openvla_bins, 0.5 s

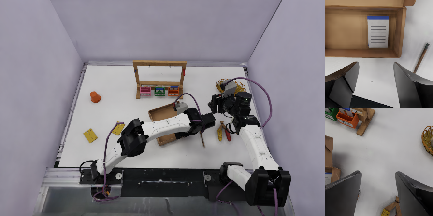R 267 -32 917, -34 -48 81, 93 -32 20, 56. L 103 122 945, -19 4 98, 93 -33 19, 61. Camera 974, 1 -50 -87

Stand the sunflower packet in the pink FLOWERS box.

129 130 129 129 127 127 160 128 128 128 128 128 128 171
